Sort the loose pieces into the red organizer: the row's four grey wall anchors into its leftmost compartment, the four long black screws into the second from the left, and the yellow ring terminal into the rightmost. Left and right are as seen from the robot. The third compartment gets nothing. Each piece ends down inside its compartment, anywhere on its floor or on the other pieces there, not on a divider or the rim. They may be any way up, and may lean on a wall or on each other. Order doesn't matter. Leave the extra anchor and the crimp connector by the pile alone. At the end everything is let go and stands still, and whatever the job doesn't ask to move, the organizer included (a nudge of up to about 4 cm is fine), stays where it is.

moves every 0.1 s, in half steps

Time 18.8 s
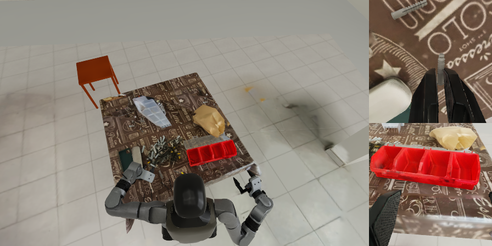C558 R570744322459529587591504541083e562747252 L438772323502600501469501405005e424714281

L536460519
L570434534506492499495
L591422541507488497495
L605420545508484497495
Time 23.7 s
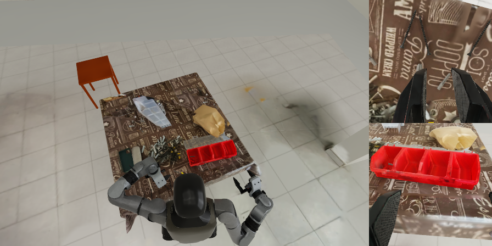C558 R570744322459529587591504541083e562747252 L464757316514598484419502442022e426707290

L397540399479572491500
L404550410483560494500
L412554419485550494500
L438546441490532497500
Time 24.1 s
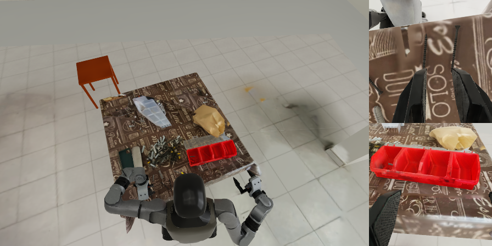C558 R570744322459529587591504541083e562747252 L446767299508595469403501478022e424707282

L456536455492520497500
L477518477496508499500
L490508488
L499500496
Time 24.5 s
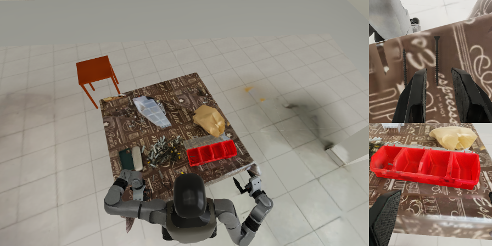C558 R570744322459529587591504541083e562747252 L442770296505594467401500485022e424708281

L501500496
L501500496
L501500496
L503500496
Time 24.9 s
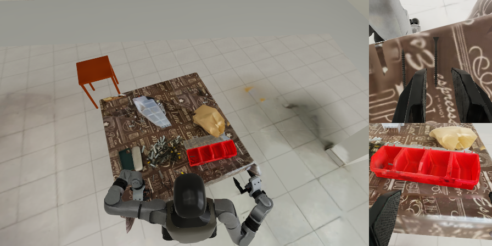C558 R570744322459529587591504541083e562747252 L441770295505594467401500485022e424708281

L502498498
hold
hold
hold
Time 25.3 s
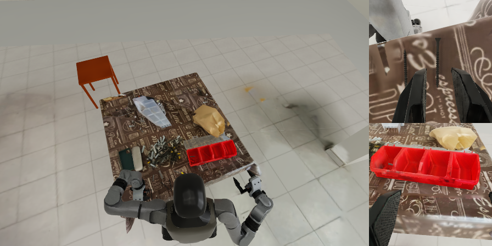C558 R570744322459529587591504541083e562747252 L442770295507594466401501484022e424708281

hold
L499520490500502500500
L501540482500504500500
L498552486
L501552494
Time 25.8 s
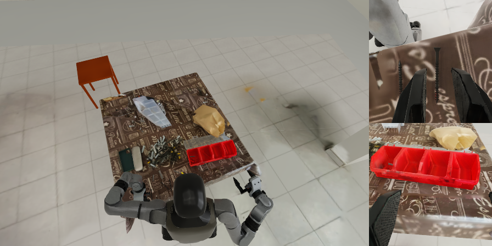C558 R570744322459529587591504541083e562747252 L442776292507594465401502484022e424709281

L500542500
L498532500
L498518502
L498512500
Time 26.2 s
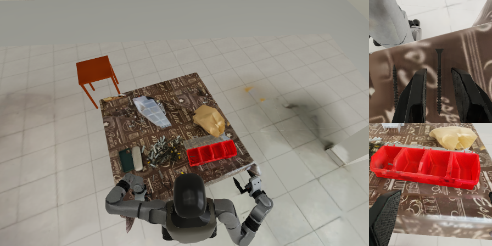C558 R570744322459529587591504541083e562747252 L442781292507594466401502485022e424712282

L498506500500502500478
L500504498500502500478
L500504498500502500489
L500504498498502500495
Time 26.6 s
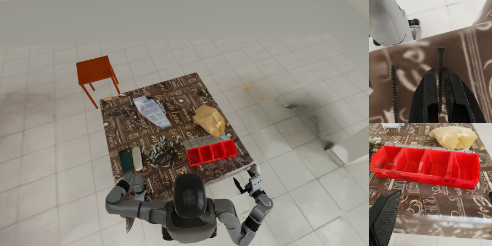C558 R570744322459529587591504541083e562747252 L442781293507594467401502485005e424712282

L500502498498502500495
L500502498498500500495
L500488498
L500474498
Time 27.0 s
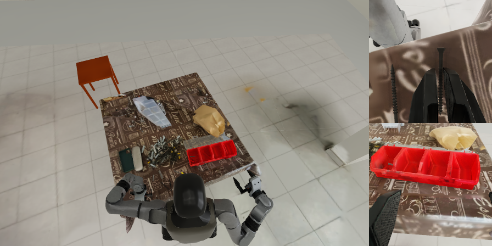C558 R570744322459529587591504541083e562747252 L442781293506594466401501486005e424712282

L502450498
L502434498
L504450499
L507474497
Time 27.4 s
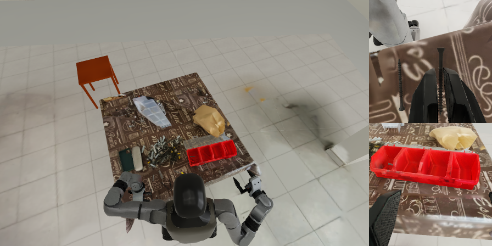C558 R570744322459529587591504541083e562747252 L441772292506594466401501485006e424707279

L504492499
L502496500
hold
hold
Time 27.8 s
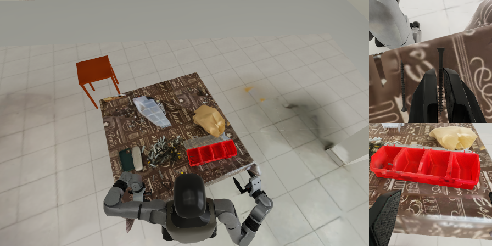C558 R570744322459529587591504541083e562747252 L442772292506594466401501485006e424707279

hold
hold
hold
hold
L520482515504500499495
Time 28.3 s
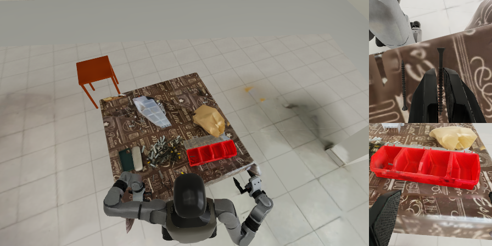C558 R570744322459529587591504541083e562747252 L442772292507594466401502485006e424707279

L540464530508500499495
L575442555515496496495
L597432568517494492495
L618434581520494489495
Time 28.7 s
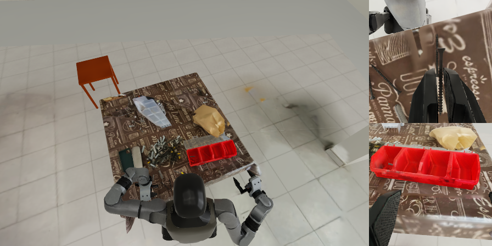C558 R570744322459529587591504541083e562747252 L454762303508597476401505485006e425707284

L619442586522492489495
L620456592523490491495
L618464597527488492495
L619476604530488490495
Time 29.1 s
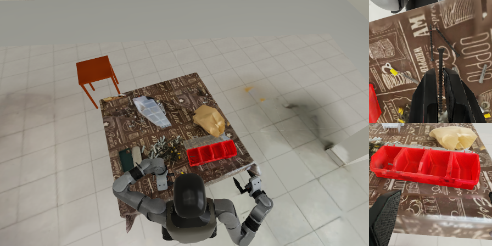C558 R570744322459529587591504541083e562747252 L476754318515598489402513485006e431710299

L616482611534486491495
L617488616534486489495
L615492617536484489495e587492571
L614496619536486491495e594488562
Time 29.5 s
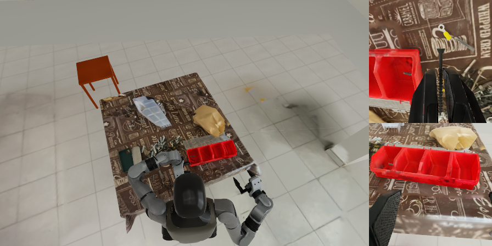C558 R570744322459529587591504541083e562747252 L497753335522597508404523484006e446712313

L612498619536486491495
L615510615532488490495
L615512615532488490495
L609530602531488492495
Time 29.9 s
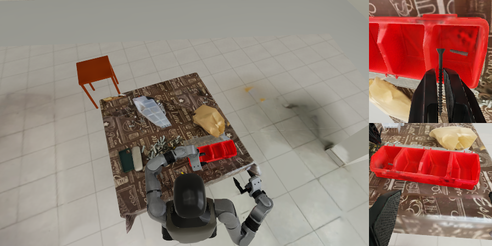C558 R570744322459529587591504541083e562747252 L519756352527593524406531484006e465713320

L599546589529488494495
L572556563525490495495
L548558543521492497495
L527558522514494500495
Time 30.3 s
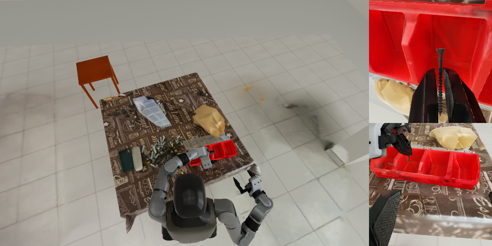C558 R570744322459529587591504541083e562747252 L533767359529589535408536484006e482718319

L523560507508498501495
L514548502506498501495
L508536501
L504516503506500501514
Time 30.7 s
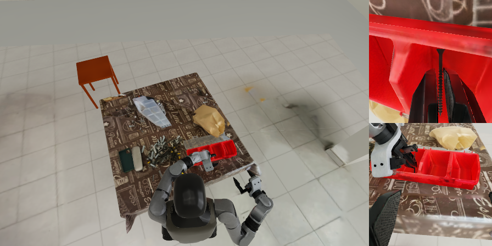C558 R570744322459529587591504541083e562747252 L535776359528589536408536482006e487723316

L506504503506502501509
L503498505504502503506
L504498503
L501496504
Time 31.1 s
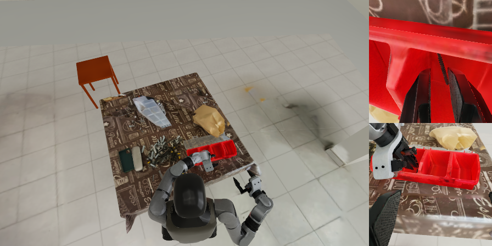C558 R570744322459529587591504541083e562747252 L535777359528589537408536482014e487723316

L504494503
L504494503
L504496503
L502498500
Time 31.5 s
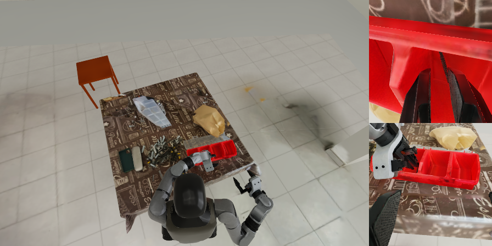C558 R570744322459529587591504541083e562747252 L535776359528588537408536484014e488723316

L502498500
hold
hold
hold
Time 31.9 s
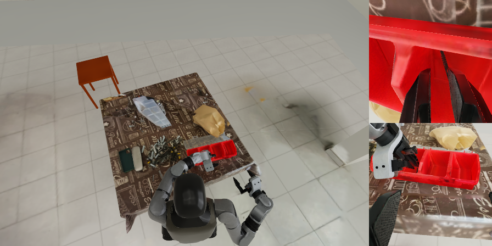C558 R570744322459529587591504541083e562747252 L536776359528588538408536484014e488723316

hold
L499474496
L495448489
L474420468496500499500
L457410443492502501500
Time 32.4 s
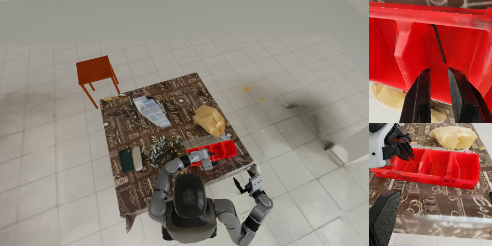C558 R570744322459529587591504541083e562747252 L530767358524589539407533482014e479719319

L427422419488504502508
L415438401483508504508
L400460395481508505505
L396476392479510507500
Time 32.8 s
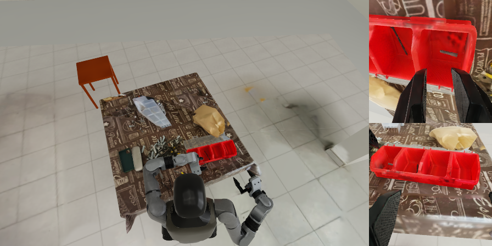C558 R570744322459529587591504541083e562747252 L512758345519593531405526481021e458714319

L392488396479508509500
L389492397479508509500
L387498399480508509500
L387500399480510509500
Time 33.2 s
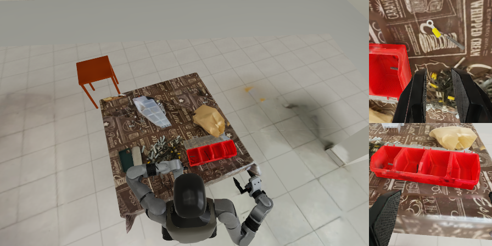C558 R570744322459529587591504541083e562747252 L489757329512597519403516479021e439712308

L387508399480510509500e413470399
L389514399480512509500e427466385
L389530399479510509500
L391542398477512509500
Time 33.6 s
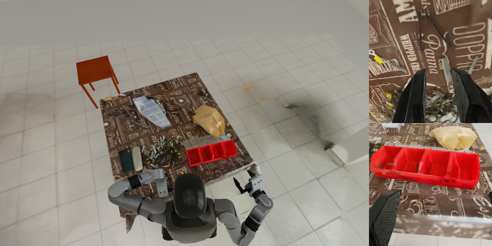C558 R570744322459529587591504541083e562747252 L468760313505599509402507480021e427706289

L401550411483510508500
L414556421485510506500
L439550443487508504500
L455540459492506503500
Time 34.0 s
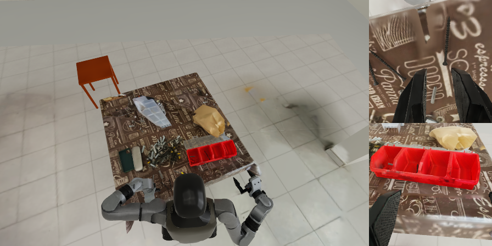C558 R570744322459529587591504541083e562747252 L454768302502600502401502484021e425702275

L477522477494502501500
L486512482
L498506488
L500506488
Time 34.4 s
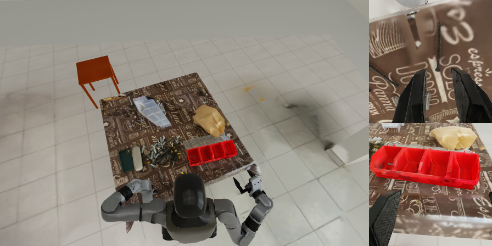C558 R570744322459529587591504541083e562747252 L452770301501600502401501485021e425701274

L499504490
L499504490
L499504492
L501502494
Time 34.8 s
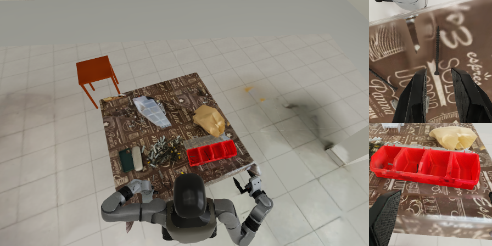C558 R570744322459529587591504541083e562747252 L452770300501600500401501484021e425701274

hold
hold
hold
L499522492500502500500
L498542484
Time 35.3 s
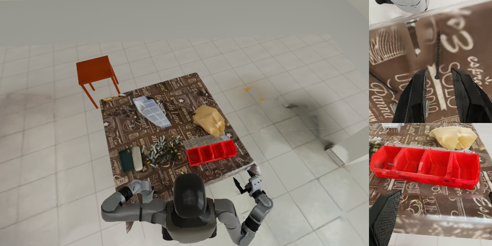C558 R570744322459529587591504541083e562747252 L452772299502600499401502484021e425702274

L497554490
L500550498
L499540504
L495530503
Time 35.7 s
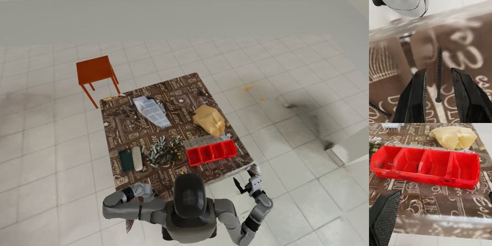C558 R570744322459529587591504541083e562747252 L452780298502600499401502485021e424705277

L495516503
L498510502
L498504502502502500478
L500504500500502500478
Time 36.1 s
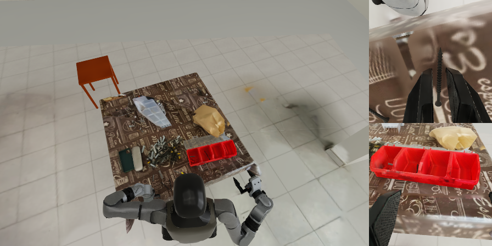C558 R570744322459529587591504541083e562747252 L452782298502600500401502485008e424706278

L500504498500502500489
L500504498500502500495
L500504498500502500495
L498504498500502500495
L498490498
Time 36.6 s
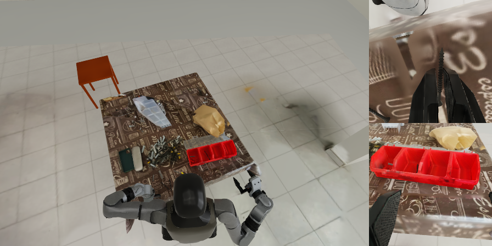C558 R570744322459529587591504541083e562747252 L452782298502600500401502486005e424706278

L498476498
L500450498
L506434499
L506452499
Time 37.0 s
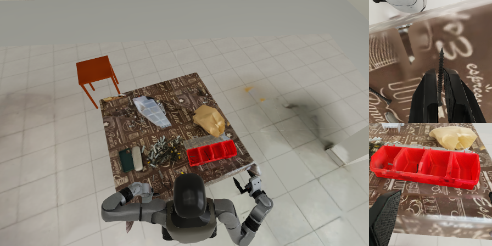C558 R570744322459529587591504541083e562747252 L451775298501600501401501484005e425702274

L507478497
L504494499
L502496502
L502496502
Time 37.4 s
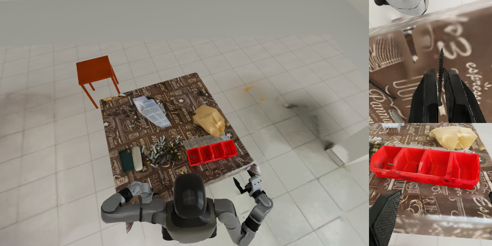C558 R570744322459529587591504541083e562747252 L452772298502600500401502485005e425701273

L501498504
hold
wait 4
L518482515502498498495
L538466530
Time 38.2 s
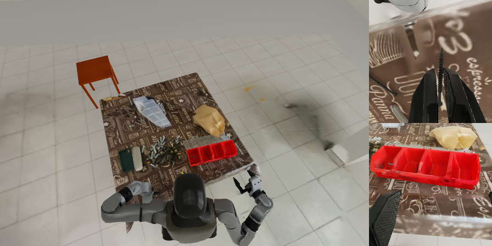C558 R570744322459529587591504541083e562747252 L452771299501600501401501486006e425701273

L576448551505494491495
L598438564508490489495
L612442578512486486495
L616450583512484486495
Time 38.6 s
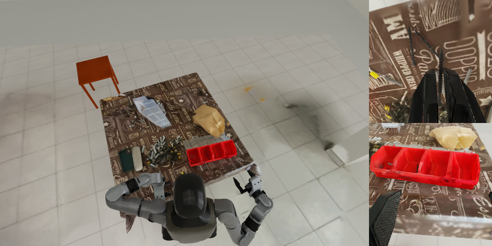C558 R570744322459529587591504541083e562747252 L471761311508599508402510484006e427707288

L613464589512482486495
L612470597516478486495
L611480601518476484495
L612484607520478485495
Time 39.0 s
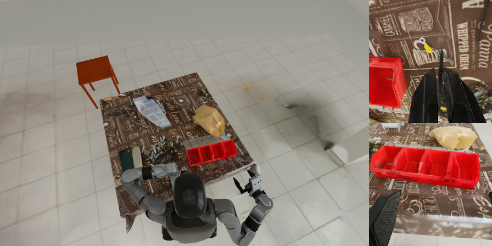C558 R570744322459529587591504541083e562747252 L492757326517597516405520478006e439712308

L612492611520478485495
L613494613522480485495
L613500613522480485495
L613506613522482485495
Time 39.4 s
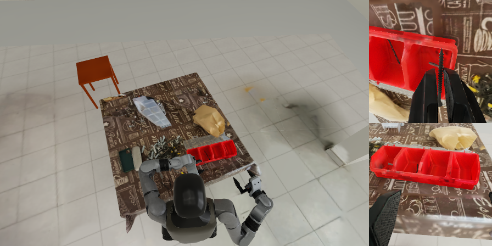C558 R570744322459529587591504541083e562747252 L514758342524594526409531472006e457715318

L606520606520482487495
L595528598520484489495
L574536577515488492495
L554538564515492494495
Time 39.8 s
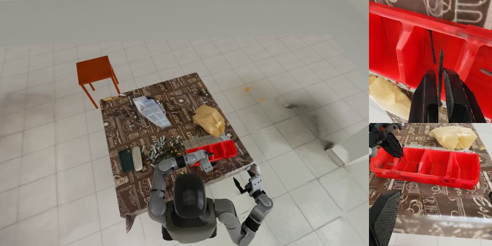C558 R570744322459529587591504541083e562747252 L531765354528590535413539468006e476719320

L534544547510494497495
L526552534508496499495
L513544522
L506534517
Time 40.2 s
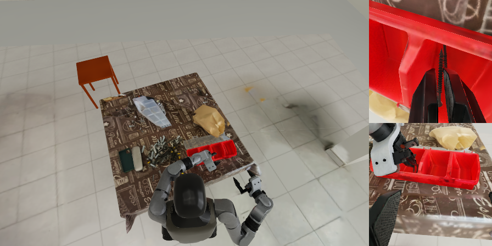C558 R570744322459529587591504541083e562747252 L535774358528588537415541467005e485723317

L500516512504500503514
L499504508504502503509
L499496506504502501506
L501494504
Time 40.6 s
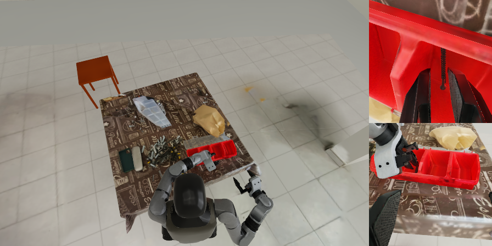C558 R570744322459529587591504541083e562747252 L535776359528588537415541467014e486724316

L501496504
L501496504
L501496504
L502496502
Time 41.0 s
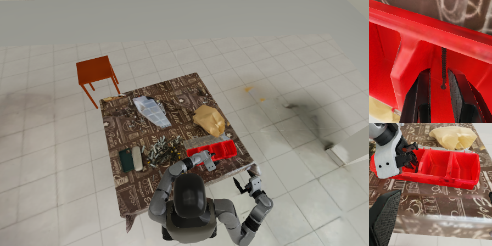C558 R570744322459529587591504541083e562747252 L535776359528588538415541468014e486724316

L502496502
L502496500
L502496500
hold
